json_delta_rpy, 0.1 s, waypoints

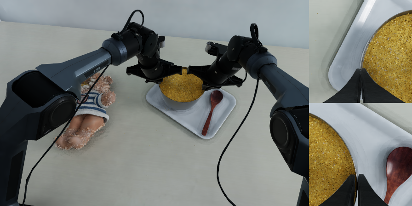R 455 -121 82, 16 22 -96, 1 -98 -22, 3. L 454 29 89, 28 -18 -94, 0 -98 19, 3. Camera 4 -25 677, 52 8 -85, 15 -99 0

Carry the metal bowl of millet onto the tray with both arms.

{"right": {"position": {"x": 7.8, "y": -0.2, "z": 24.2}, "rotation": {"roll": 1.8, "pitch": -3.0, "yaw": -1.1}, "grip": 0.00}, "left": {"position": {"x": 7.1, "y": -7.3, "z": 19.8}, "rotation": {"roll": -3.0, "pitch": -2.3, "yaw": 1.2}, "grip": 0.00}}
